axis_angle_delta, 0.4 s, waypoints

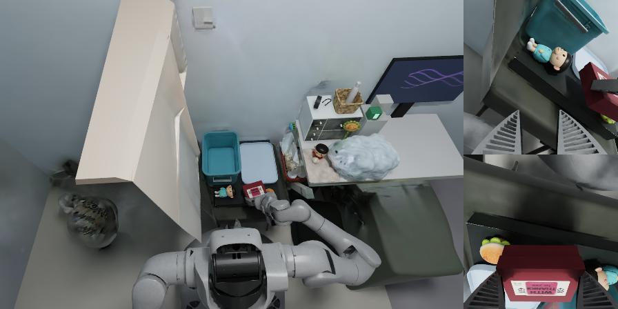R 389 -140 81, 55 16 -82, -26 96 1, 105. L 263 -11 42, 81 -12 -58, 29 -78 56, 49. Camera -128 21 1352, 52 -3 -86, -5 -100 1

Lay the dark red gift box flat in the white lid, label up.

right position: 5.1 -0.4 0.7; rotation: 0.64 0.34 -0.69 2.1; gripper: 9.4
left position: 0.0 0.0 0.0; gripper: 5.0
